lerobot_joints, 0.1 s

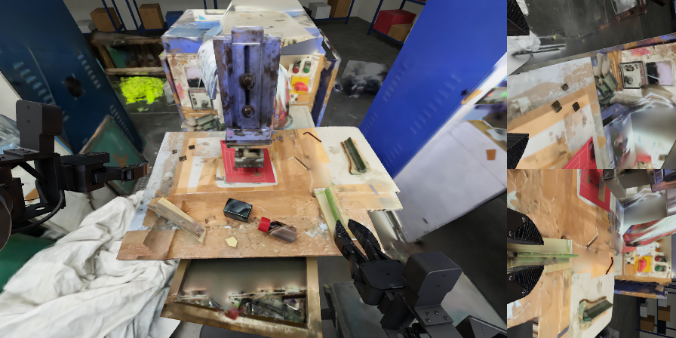R joints 20 -64 46 -133 -35 -10 -55, 329 -192 43, 93 9 -37, 10 -100 1, 24. L joints 2 23 20 -136 6 78 -33, 478 350 116, 78 -18 -60, -23 -97 -2, 105. Camera 151 30 482, 63 0 -78, 0 -100 0
{"right_j1.pos": 20.5, "right_j2.pos": -64.2, "right_j3.pos": 45.9, "right_j4.pos": -133.4, "right_j5.pos": -34.5, "right_j6.pos": -10.0, "right_j7.pos": -54.9, "right_grip.pos": 23, "left_j1.pos": 1.6, "left_j2.pos": 23.2, "left_j3.pos": 19.7, "left_j4.pos": -136.1, "left_j5.pos": 5.9, "left_j6.pos": 77.6, "left_j7.pos": -32.6, "left_grip.pos": 100}

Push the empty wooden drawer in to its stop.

{"right_j1.pos": 24.7, "right_j2.pos": -68.1, "right_j3.pos": 48.1, "right_j4.pos": -134.8, "right_j5.pos": -29.8, "right_j6.pos": -13.3, "right_j7.pos": -54.7, "right_grip.pos": 24, "left_j1.pos": 1.6, "left_j2.pos": 23.2, "left_j3.pos": 19.7, "left_j4.pos": -136.1, "left_j5.pos": 5.9, "left_j6.pos": 77.6, "left_j7.pos": -32.6, "left_grip.pos": 100}
